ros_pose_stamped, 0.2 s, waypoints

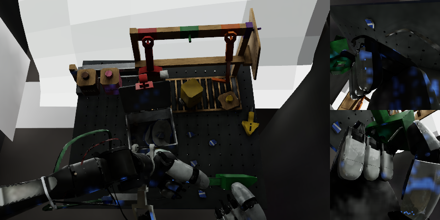R 293 -158 143, 90 -31 30, -34 -10 93, 2, tips 52 92 70, 52 65 74, 28 80 14, 41 79 -2, 54 79 -14. L 316 -88 111, 12 -99 -4, 33 8 -94, 22, tips 39 -97 73, 39 -49 75, 23 -73 15, 37 -72 0, 53 -72 -12. Camera 147 -12 851, 43 0 -90, -4 -100 -2
right_pose: {position: {x: 0.2931, y: -0.1578, z: 0.1435}, orientation: {x: 0.516, y: 0.290, z: 0.534, w: 0.603}}
right_gripper: {position: 0.0024}
right_thumb: {thumb_x: 0.0518, thumb_y: 0.0916, thumb_z: 0.0699}
right_index: {index_x: 0.0522, index_y: 0.0648, index_z: 0.0741}
right_middle: {middle_x: 0.0276, middle_y: 0.0799, middle_z: 0.0142}
right_ring: {ring_x: 0.0407, ring_y: 0.0789, ring_z: -0.0017}
right_little: {little_x: 0.0542, little_y: 0.0788, little_z: -0.0140}
left_pose: {position: {x: 0.3165, y: -0.0879, z: 0.1110}, orientation: {x: 0.080, y: 0.716, z: -0.674, w: 0.160}}
left_gripper: {position: 0.0224}
left_thumb: {thumb_x: 0.0394, thumb_y: -0.0973, thumb_z: 0.0729}
left_index: {index_x: 0.0387, index_y: -0.0487, index_z: 0.0752}
left_middle: {middle_x: 0.0233, middle_y: -0.0727, middle_z: 0.0150}
left_ring: {ring_x: 0.0375, ring_y: -0.0724, ring_z: 0.0004}
left_little: {little_x: 0.0525, little_y: -0.0722, little_z: -0.0121}

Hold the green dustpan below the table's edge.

right_pose: {position: {x: 0.2931, y: -0.1577, z: 0.1432}, orientation: {x: 0.517, y: 0.290, z: 0.534, w: 0.603}}
right_gripper: {position: 0.0000}
right_thumb: {thumb_x: 0.0518, thumb_y: 0.0918, thumb_z: 0.0699}
right_index: {index_x: 0.0522, index_y: 0.0647, index_z: 0.0741}
left_pose: {position: {x: 0.3163, y: -0.0884, z: 0.1111}, orientation: {x: 0.079, y: 0.717, z: -0.674, w: 0.159}}
left_gripper: {position: 0.0000}
left_thumb: {thumb_x: 0.0395, thumb_y: -0.0953, thumb_z: 0.0724}
left_index: {index_x: 0.0387, index_y: -0.0505, index_z: 0.0745}
